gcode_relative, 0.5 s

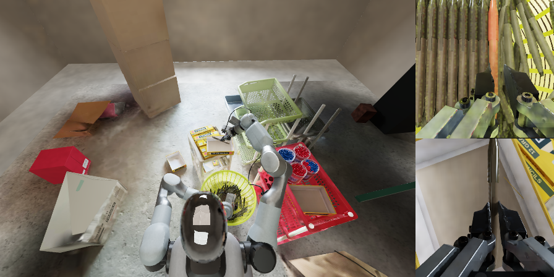R 701 -101 619, 19 52 -84, 94 -33 1, 9. L 327 -179 332, 40 -27 -88, -39 -91 10, 12. Camera -51 -17 1556, 63 2 -77, 0 -100 -2

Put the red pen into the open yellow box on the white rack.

T1 G91 G1 X0.1 Y1.0 Z-9.6 A0.1 B0.1 C0.1 S0.0
T2 G91 G1 X-0.9 Y0.6 Z-6.1 A0.0 B0.0 C0.0 S12.1
